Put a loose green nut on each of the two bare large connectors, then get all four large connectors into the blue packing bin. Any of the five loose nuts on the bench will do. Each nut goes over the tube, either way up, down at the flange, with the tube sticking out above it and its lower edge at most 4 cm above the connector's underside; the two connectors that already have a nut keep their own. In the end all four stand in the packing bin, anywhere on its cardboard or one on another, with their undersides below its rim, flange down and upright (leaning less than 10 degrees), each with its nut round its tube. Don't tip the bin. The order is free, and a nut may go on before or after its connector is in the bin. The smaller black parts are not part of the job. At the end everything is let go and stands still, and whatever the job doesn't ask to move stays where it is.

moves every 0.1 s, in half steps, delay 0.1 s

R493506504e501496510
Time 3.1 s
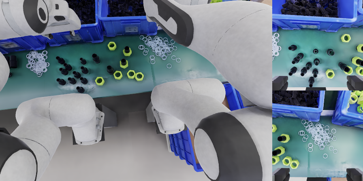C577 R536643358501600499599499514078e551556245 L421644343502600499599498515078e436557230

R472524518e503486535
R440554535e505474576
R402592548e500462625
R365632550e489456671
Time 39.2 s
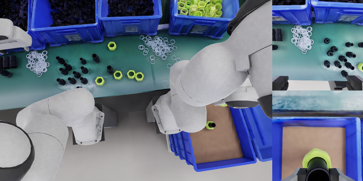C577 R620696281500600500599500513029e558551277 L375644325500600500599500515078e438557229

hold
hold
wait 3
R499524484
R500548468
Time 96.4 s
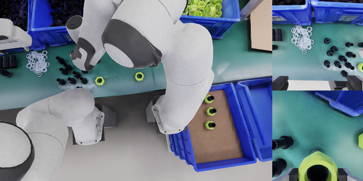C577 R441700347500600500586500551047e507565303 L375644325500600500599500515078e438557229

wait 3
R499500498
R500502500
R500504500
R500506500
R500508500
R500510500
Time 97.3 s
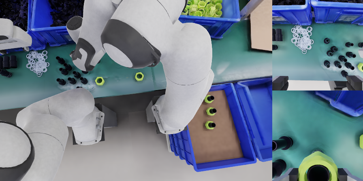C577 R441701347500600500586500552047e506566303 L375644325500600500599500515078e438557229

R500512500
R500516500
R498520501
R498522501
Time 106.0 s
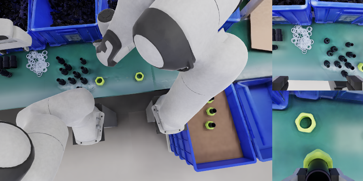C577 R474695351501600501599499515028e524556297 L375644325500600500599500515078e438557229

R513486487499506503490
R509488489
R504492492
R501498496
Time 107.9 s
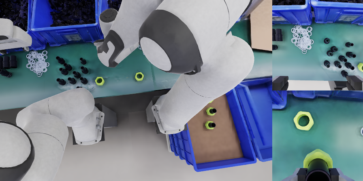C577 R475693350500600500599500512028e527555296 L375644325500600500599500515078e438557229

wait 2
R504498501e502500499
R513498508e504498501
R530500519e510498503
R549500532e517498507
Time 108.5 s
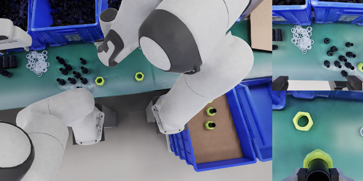C577 R476693351500600500599500511028e527555296 L375644325500600500599500515078e438557229

R570500544e523498511
R595500554e532496512
R617500557e538496512
R633500556e544494510
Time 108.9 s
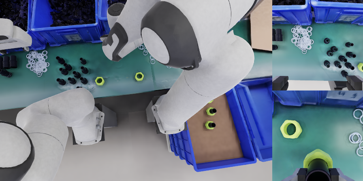C577 R487693359500600500600500510028e529555298 L375644325500600500599500515078e438557229

R648500551501494502490e549492507
R661498544501494502490e554492503
R675496535503494503490e559490494
R686492525503494503490e561490487
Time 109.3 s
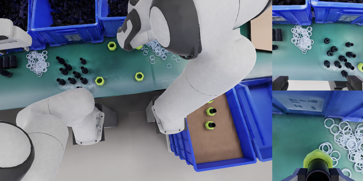C577 R510695368501600497600499510028e536555301 L375644325500600500599500515078e438557229

R696490511506494504490e565488480
R702490496508494504490e564488472
R704490479508494504490e562488466
R704490460509494501490e558488461
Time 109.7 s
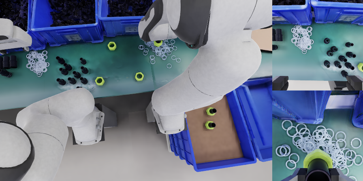C577 R537695371500600496600500510028e543554302 L375644325500600500599500515078e438557229

R700490442509494501490e554488454
R696490424509492501490e548488450
R690490405508492499490e543488445
R680490390508494499490e537488443
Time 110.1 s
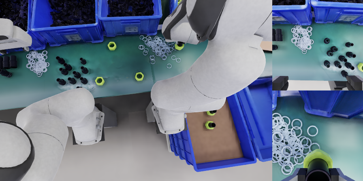C577 R568696364499600496599502510028e552553299 L375644325500600500599500515078e438557229

R667492375509494497490e530488439
R650492364509492497490e524490439
R634492355507492496490e515490438
R616490350507492496490e506490439
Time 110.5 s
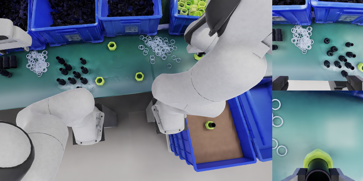C577 R598696344497600497600503509028e559553293 L375644325500600500599500515078e438557229

R596490349506492494490e499490441
R580490350506492494490e492490446
R563492351506492492490e487492450
R548492357506490492490e482492453
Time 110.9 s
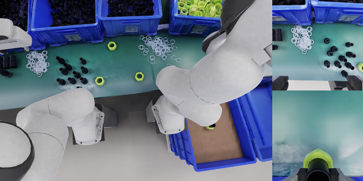C577 R613697322496600499600504509028e562552287 L375644325500600500599500515078e438557229

R534492364504492492490e478492459
R520492375503492490490e474492462
R512490388503492490490e472492467
R504490401501492491490e469494472
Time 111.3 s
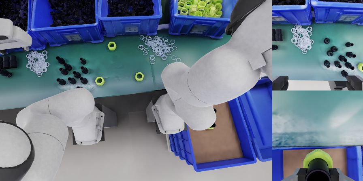C577 R619697304496600500599504509028e562552283 L375644325500600500599500515078e438557229

R498490414501492491490e469494479
R495490430501492491490e471494483
R492492446501492491490e472494486
R491492463499494492490e473496490
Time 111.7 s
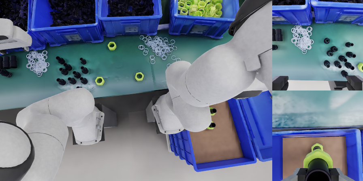C577 R620697292496600500599504510028e561551280 L375644325500600500599500515078e438557229

R491492480499494492490e475496494
R492490488499494492490
R491490492499492492490
R491490492499492492490
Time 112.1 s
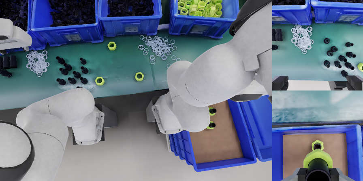C577 R620697289496600500599504510028e561551279 L375644325500600500599500515078e438557229

R491492492499492492490
R491492492499494492490
R491492492499494492490
R494494494500496494490
R497496497
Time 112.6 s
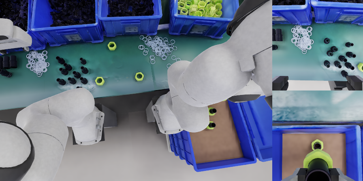C577 R619696289499600500599501512028e559551279 L375644325500600500599500515078e438557229

hold
hold
hold
hold
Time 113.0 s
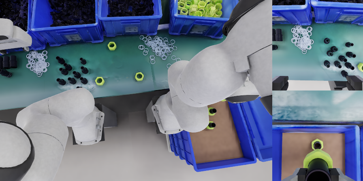C577 R619696288500600500599500513028e558551278 L375644325500600500599500515078e438557229

hold
hold
hold
hold
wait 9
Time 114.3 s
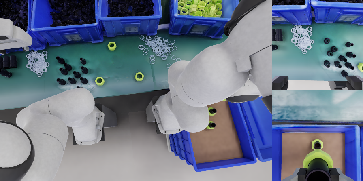C577 R619696288500600500599500513028e558551278 L375644325500600500599500515078e438557229

hold
R503502472
R505506441
R508508423
R508510406
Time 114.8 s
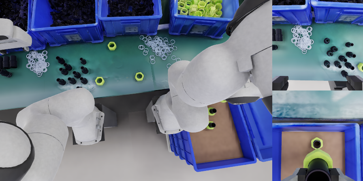C577 R620696284500600500599500513028e559551277 L375644325500600500599500515078e438557229

R506510401
R507510409
R502510408
R499510405
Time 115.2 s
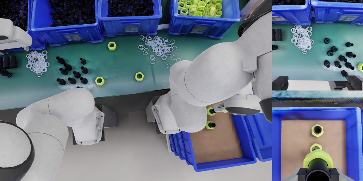C577 R621697272500600500599500512028e562551275 L375644325500600500599500515078e438557229

R497510412
R494510407
R489512406
R487510413
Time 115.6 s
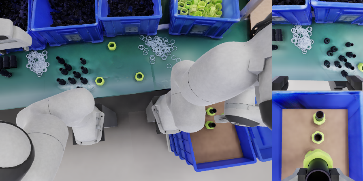C577 R620699259500600500599500513028e564552272 L375644325500600500599500515078e438557229

R482514411
R478516410
R478516417
R477534421
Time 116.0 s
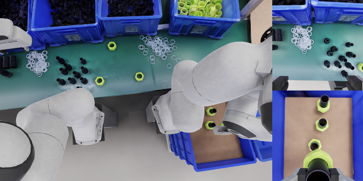C577 R617701244500600500599500513028e569554268 L375644325500600500599500515078e438557229

R479550427
R483556438
R490576457
R494590470
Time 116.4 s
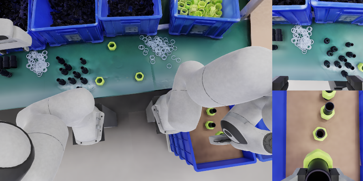C577 R614706235501600500599499513028e576557264 L375644325500600500599500515078e438557229

R498592482
R501594491
R504594494
R506584498
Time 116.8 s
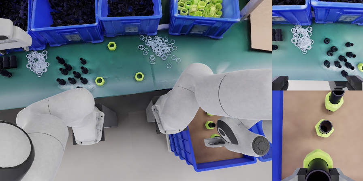C577 R613717232500600499599500514028e587565253 L375644325500600500599500515078e438557229

R508574499
R508558499
R508544497
R508530497
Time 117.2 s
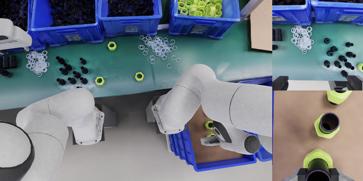C577 R613729232499600500599501513028e595575243 L375644325500600500599500515078e438557229

R505520496
R505512496
R505508496
R506504498
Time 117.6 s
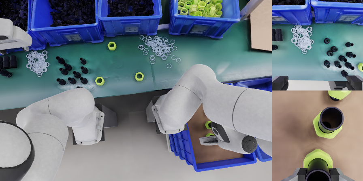C577 R613731232499600500599501512028e597578241 L375644325500600500599500515078e438557229

R506502498
R504500499499498498537
R504498499499498498537
R504498499500498500529
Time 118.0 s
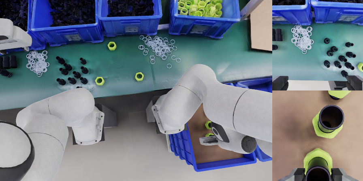C577 R613732232499600500599501512057e598579240 L375644325500600500599500515078e438557229

R504498499502498499507
hold
hold
hold
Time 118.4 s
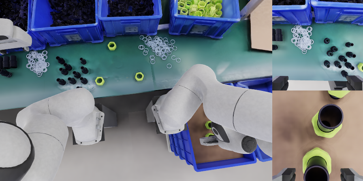C577 R614732232499600500599501513062e598579240 L375644325500600500599500515078e438557229

hold
hold
R498478501
R500458500
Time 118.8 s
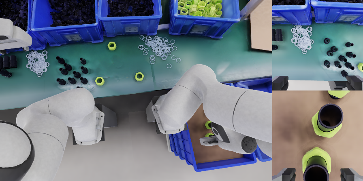C577 R614732232500600500599500513062e597579241 L375644325500600500599500515078e438557229

R505418513
R509380526
R519362555
R529354585
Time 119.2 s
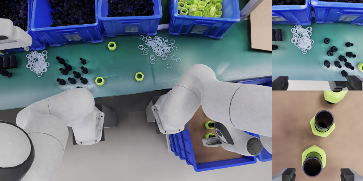C577 R616723232499600501599501515062e592571249 L375644325500600500599500515078e438557229

R522388581
R522396596499506498500
R521400598500508500500
R510424573502508499500
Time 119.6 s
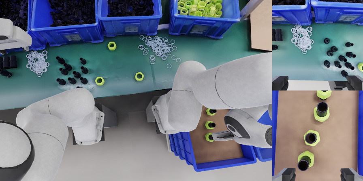C577 R622710241499600499599501516062e584560266 L375644325500600500599500515078e438557229

R503446558504508499500e417464529
R491468541504508499500
R485482524504506501500
R484490516503506501500
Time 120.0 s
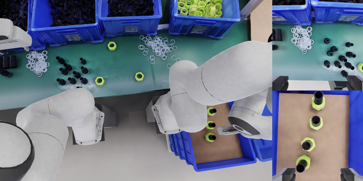C577 R624703247500600499599500515062e575555272 L375644325500600500599500515078e438557229

R488492515503506501500
R491492516503506501500
R493492517
R496494514
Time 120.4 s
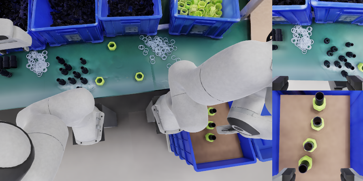C577 R623702248499600499599501514062e574555272 L375644325500600500599500515078e438557229

R498496507
hold
hold
hold
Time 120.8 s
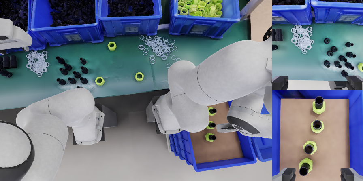C577 R623701250500600500599500513062e572554272 L375644325500600500599500515078e438557229

hold
hold
hold
hold
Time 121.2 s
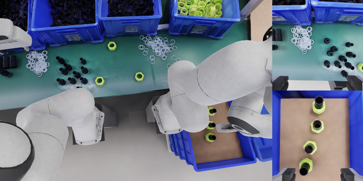C577 R623701250500600500599500512062e571554272 L375644325500600500599500515078e438557229

hold
hold
hold
hold
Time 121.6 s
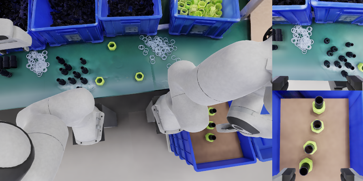C577 R623701250500600500599500512062e571554272 L375644325500600500599500515078e438557229

hold
hold
hold
hold
